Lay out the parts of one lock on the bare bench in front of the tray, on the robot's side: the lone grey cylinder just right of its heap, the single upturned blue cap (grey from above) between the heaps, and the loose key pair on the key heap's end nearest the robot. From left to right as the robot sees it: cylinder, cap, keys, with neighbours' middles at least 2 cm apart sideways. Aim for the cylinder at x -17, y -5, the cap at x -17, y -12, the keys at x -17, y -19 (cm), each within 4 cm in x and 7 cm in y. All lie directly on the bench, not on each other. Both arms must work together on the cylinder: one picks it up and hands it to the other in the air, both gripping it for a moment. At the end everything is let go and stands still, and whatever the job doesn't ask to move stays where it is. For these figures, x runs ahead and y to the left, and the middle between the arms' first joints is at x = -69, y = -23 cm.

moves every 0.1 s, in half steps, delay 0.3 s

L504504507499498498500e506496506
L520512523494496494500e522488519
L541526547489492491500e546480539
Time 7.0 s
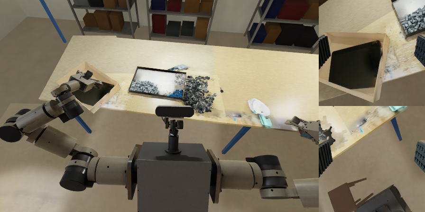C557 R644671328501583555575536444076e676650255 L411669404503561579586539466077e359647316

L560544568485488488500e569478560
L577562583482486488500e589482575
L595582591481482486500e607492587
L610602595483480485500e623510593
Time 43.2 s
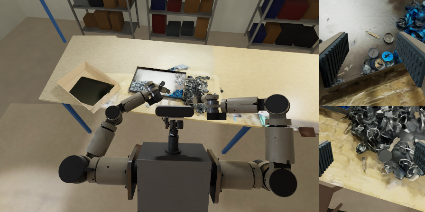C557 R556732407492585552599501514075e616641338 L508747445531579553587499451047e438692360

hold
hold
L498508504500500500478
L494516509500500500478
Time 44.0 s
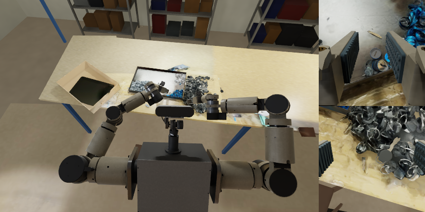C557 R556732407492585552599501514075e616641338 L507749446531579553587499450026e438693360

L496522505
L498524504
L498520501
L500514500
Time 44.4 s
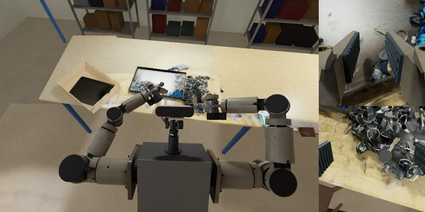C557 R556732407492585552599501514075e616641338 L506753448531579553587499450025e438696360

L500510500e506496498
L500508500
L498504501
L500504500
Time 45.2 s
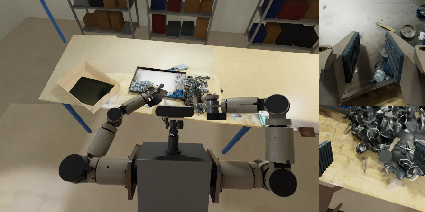C557 R556732407492585552599501514075e616641338 L506757449531579553587499451026e438698360

L500500500500500500500
L504502495
L503502493
hold
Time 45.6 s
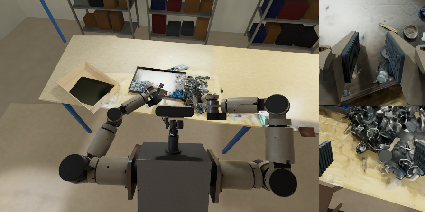C557 R556732407492585552599501514075e616641338 L505757449531578553587499450026e437698360

hold
hold
hold
L499502498498500501500
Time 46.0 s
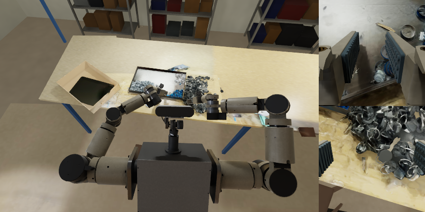C557 R556732407492585552599501514075e616641338 L506757448532578554587499450026e437698361

L496502498497500502500
L495500503
L496500508
L494502509503500501500
L494502509504500499500e483498507
L492502510
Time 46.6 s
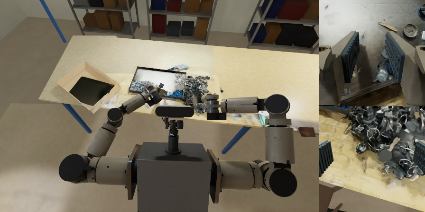C557 R556732407492585552599501514075e616641338 L505757449531579553587499450026e438698360

L491500511
L496498505
L500496500e491494504
L500488500e489490505
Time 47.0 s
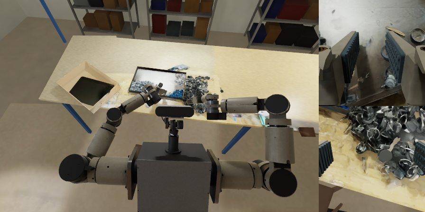C557 R556732407492585552599501514075e616641338 L504757451531578554587500450027e437698361

L498480501e491488504
L503484498e491492504
L506492498e492496503
L508496497e492498503
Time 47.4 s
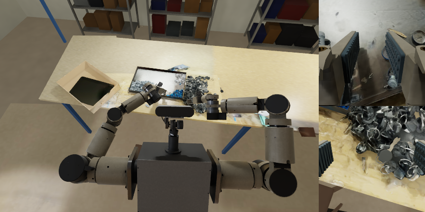C557 R556732407492585552599501514075e616641338 L504756451531578554587500450027e438696360

L505496497e489498505
L505496497e489498505
L503496498e491498504
L503496498e489498505
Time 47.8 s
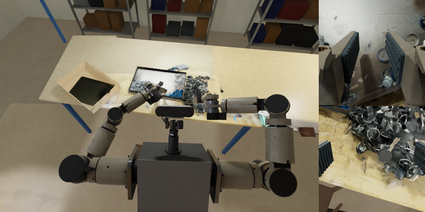C557 R556732407492585552599501514075e616641338 L505754451531578554587500450027e439695360

L503496498e491498504
L503498498e491498504
L503498498e491498504
L503498498e491498504
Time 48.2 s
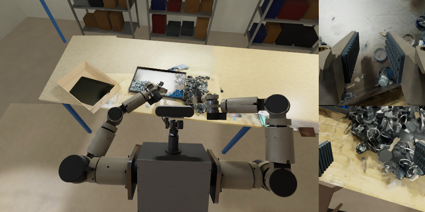C557 R556732407492585552599501514075e616641338 L505753450531578554587500450027e439694360

L505498497e492498503
L506498498e492498503
L504498499e492498503
L503498498e489498505
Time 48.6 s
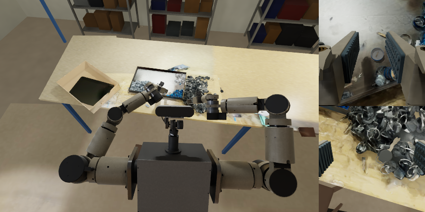C557 R556732407492585552599501514075e616641338 L506753449531578554587500450027e440694359

L503498498e487498506
L503498498e491498504
Le489498505
Le489500505
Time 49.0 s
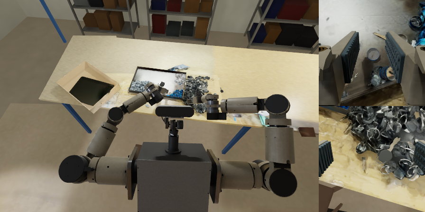C557 R556732407492585552599501514075e616641338 L507753449531578554587500450027e440694359

Le489500505
Le489500505
Le489500505
Le489500505
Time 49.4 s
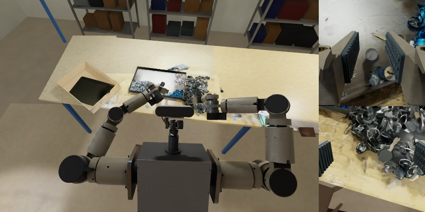C557 R556732407492585552599501514075e616641338 L508753449531578554587500450027e440693359

L500504500502500499500e487500506
L498508501e486500507
L498510501
L500508500
L500508500
L500506500
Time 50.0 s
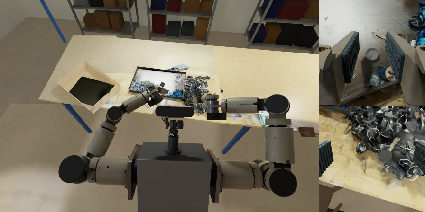C557 R556732407492585552599501514075e616641338 L507754449532578555587500450027e439693360

L500506500
L500506500
L499506498
L499504498
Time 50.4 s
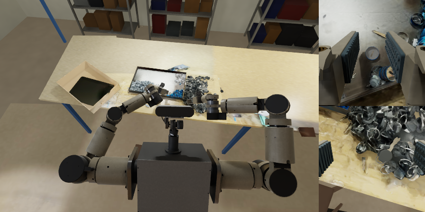C557 R556732407492585552599501514075e616641338 L507755449532578555587500450027e439694360

L498504501
L500506500
L500506500
L500506500
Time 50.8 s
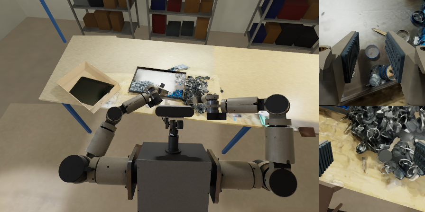C557 R556732407492585552599501514075e616641338 L507756449532578555587500450027e438694360

L500506500
L500504500501500497500
L500504500e492496503
L500506500
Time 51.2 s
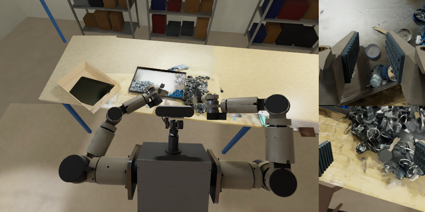C557 R556732407492585552599501514075e616641338 L507757449532578555587500450027e438695360

hold
hold
hold
hold
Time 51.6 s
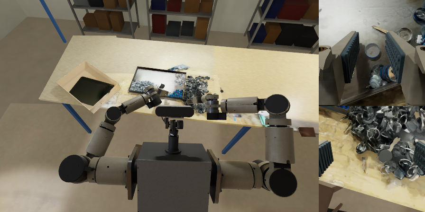C557 R556732407492585552599501514075e616641338 L507758449533577555587499450027e437695361

L499502498498500501482
L499502498498500501482
L502502499500500500488
L500500500
L497496499
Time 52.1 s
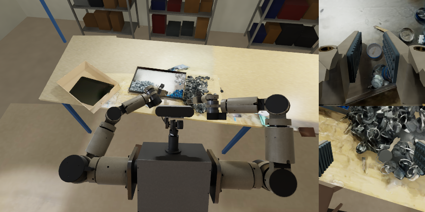C557 R556732407492585552599501514075e616641338 L507757449532577555587499450017e437695361

hold
hold
hold
hold
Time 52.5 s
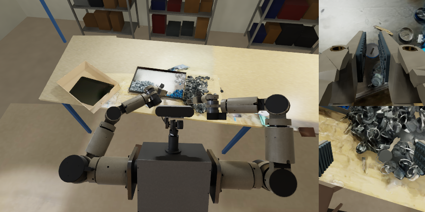C557 R556732407492585552599501514075e616641338 L507757449532577555587499450012e437694361

hold
L500488500
L500476500
L500472500
L500472500
L500472500
L500472500
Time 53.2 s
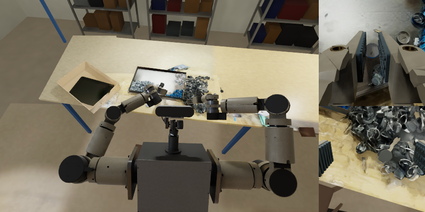C557 R556732407492585552599501514075e616641338 L507754449532577555587499450012e437693360

L500484500
hold
hold
hold
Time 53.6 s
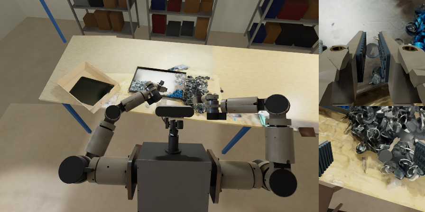C557 R556732407492585552599501514075e616641338 L507749449532577555587499450012e437690360

L496494491
L490488482
L487490480
L487494477
L487498477500502500500
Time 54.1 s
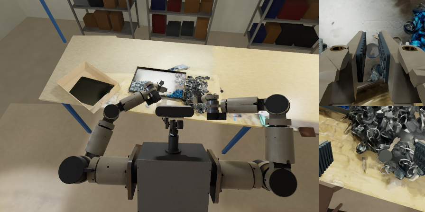C557 R556732407492585552599501514075e616641338 L506748447532577555587499450012e435688361

L487498477
L487498477
L487500477498502501500
L489500476
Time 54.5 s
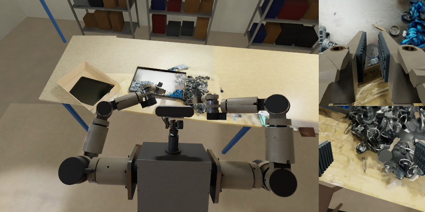C557 R556732407492585552599501514075e616641338 L504747442533577554586499450012e426684363

L489498476
L486500476
L486500476
L487500477498502501500
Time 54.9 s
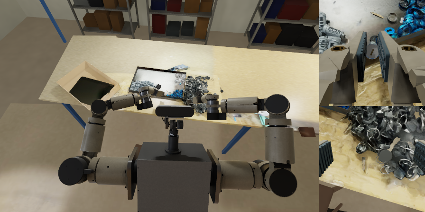C557 R556732407492585552599501514075e616641338 L501746437533578553586499449011e420681363

L487500477
L489502476
L489502476
L487504477
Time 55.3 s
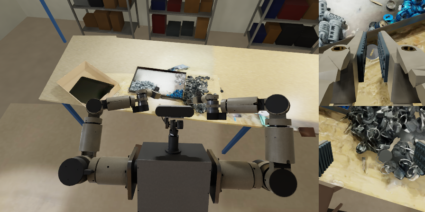C557 R556732407492585552599501514075e616641338 L498747432533578553586499448011e415680364

L487508477498502501500
L488510479
L489512481
L489516481
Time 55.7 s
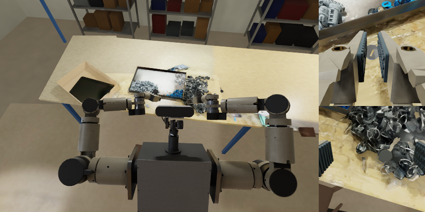C557 R556732407492585552599501514075e616641338 L496747427533579552585499448011e411679364

L489520481
L490520482
L492522484
L494524487498502501500
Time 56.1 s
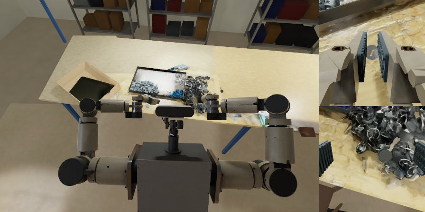C557 R556732407492585552599501514075e616641338 L493750422533579552585499448011e407680364

L495524489
L497520495
L499516498
L500512500
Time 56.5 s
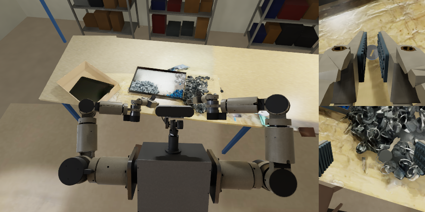C557 R556732407492585552599501514075e616641338 L492755419533579551585499447011e405682364

L500508500
L500506500
hold
L500502500500500500518
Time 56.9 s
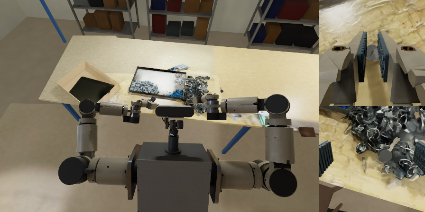C557 R556732407492585552599501514075e616641338 L492758419533579551585499447011e405684365

L500502500500500500518
L500500500500500500513
hold
hold
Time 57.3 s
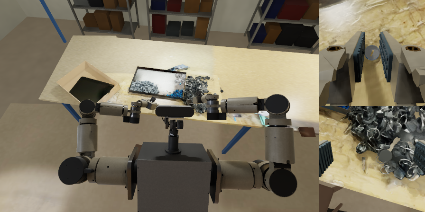C557 R556732407492585552599501514075e616641338 L492758419533579551585499447020e405684365

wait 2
L499490498
L497478495
L497472495500500500540
L498472497500500500540
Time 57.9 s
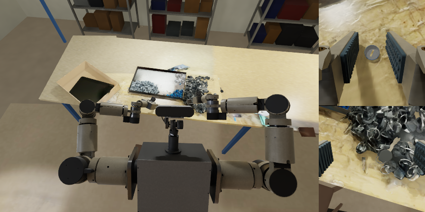C557 R556732407492585552599501514075e616641338 L492758419533579551585499447027e405684365

L498474497500500500537
L497474495500500500519
L497472495500500500507
L497472495
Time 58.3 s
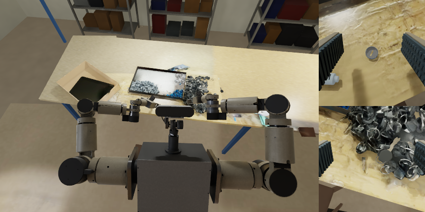C557 R556732407492585552599501514075e616641338 L491752418533580551585499447063e404680364

L499484498
L500496500
hold
hold
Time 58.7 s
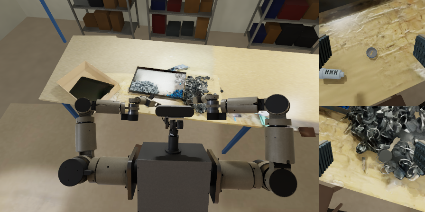C557 R556732407492585552599501514075e616641338 L490747417533580551585499447075e403677363

L482484502e483494497
L441446501502498499500e441478484
L400408495503498498500e401466468
L383394484505500497500e382466454
L394404475507500496500e393474449
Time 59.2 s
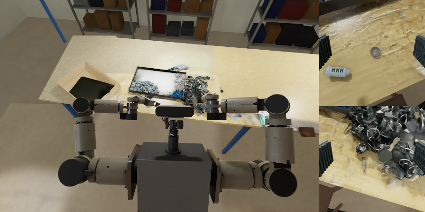C557 R556732407492585552599501514075e616641338 L486744417533579551585499447075e399676361

L431436479506500498500e429486463
L474474493e474496486
L497496499
hold
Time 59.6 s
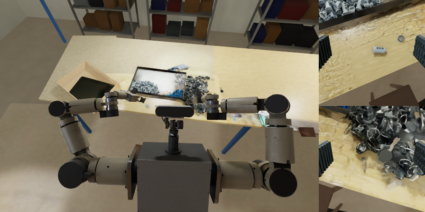C557 R556732407492585552599501514075e616641338 L465725413534577554585499447075e379670354

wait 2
R509512503497516499500e479502502
R524534508494550499500e435512503
R528544505494572499500e405522502
R515532497497556499500e421520498
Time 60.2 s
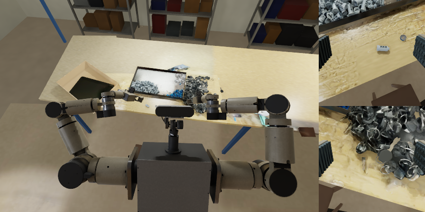C557 R556732407493585551599501511075e614641338 L463723412534577554585500447075e376669352

R502512496500522500500e467508498
hold
hold
hold
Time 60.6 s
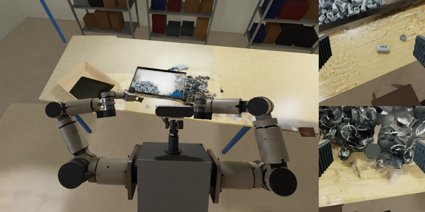C557 R561739408513587547596501471075e600644339 L463723412534577554585500447075e376669352

hold
R501508502500500500465
R501516504500500500465
R502516503500500500474
R501516502500500500492
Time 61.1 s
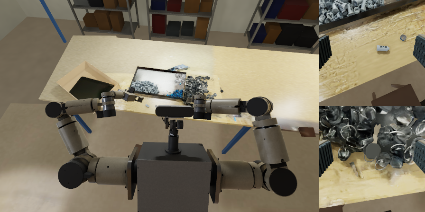C557 R561739408514587547596501471071e599644339 L463723412534577554585500447075e376669352

R502516503
R502514503
R501512502
R500510500
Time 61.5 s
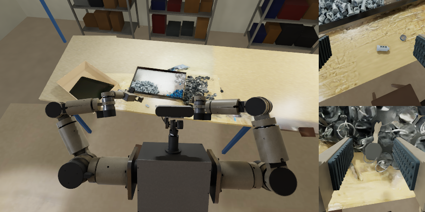C557 R561743409514587547596501471041e599646340 L463723412534577554585500447075e376669352

R500510500
R501510502
R501508502
R500508500
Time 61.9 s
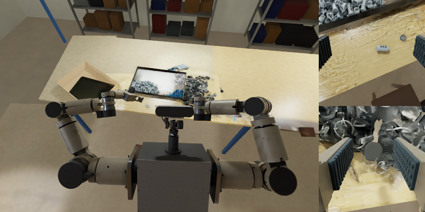C557 R561745409514587547596501471041e598647340 L463723412534577554585500447075e376669352

R500506500
R501504502
R501506502
R500506500
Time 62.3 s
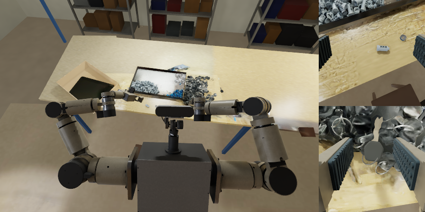C557 R561747409514587547596501471041e598648341 L463723412534577554585500447075e376669352

R500504500
R500504500e508506509
R500506500e508506509
R499506498
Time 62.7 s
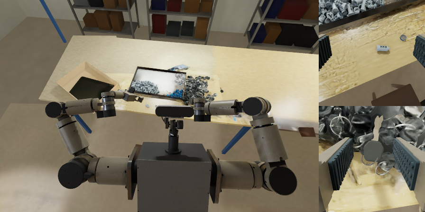C557 R561748409514587547596501471041e598648341 L463723412534577554585500447075e376669352

R500504500
R500504500
R500504500
R500506500
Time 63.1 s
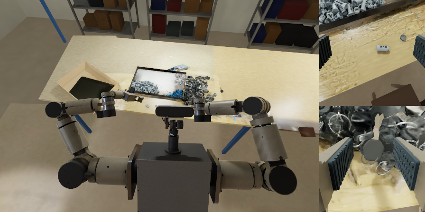C557 R561749409514587547596501471041e599649343 L463723412534577554585500447075e376669352

R500506500
hold
hold
hold
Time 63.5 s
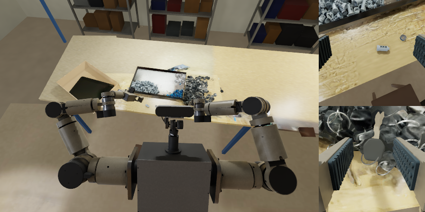C557 R561750409514587547596501471041e598650343 L463723412534577554585500447075e376669352

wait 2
R500500500500500500476
R500500500500500500476
R500500500500500500484
R500500500500500500494
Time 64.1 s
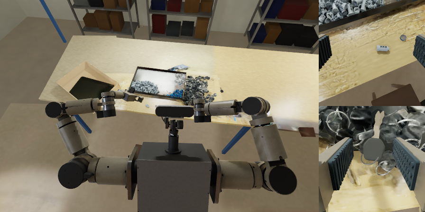C557 R561750409514587547596501471037e598650343 L463723412534577554585500447075e376669352

R500500500500500500494
R500500500500500500495
R499488498500500500505
R501478497
R499472498
R498472497
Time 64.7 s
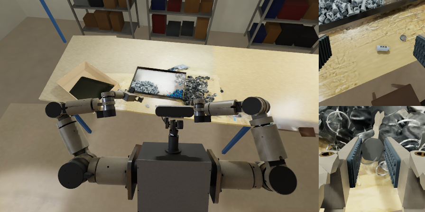C557 R561750409514587547596501471022e598649343 L463723412534577554585500447075e376669352

R498472497
R498472497
R498472497
R498472497
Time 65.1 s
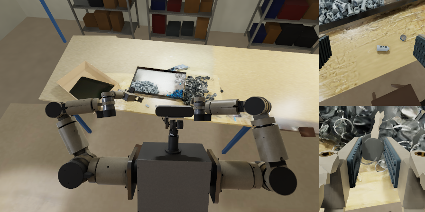C557 R561744408514587547596501470022e599647341 L463723412534577554585500447075e376669352

R499484498
R500496500
hold
hold
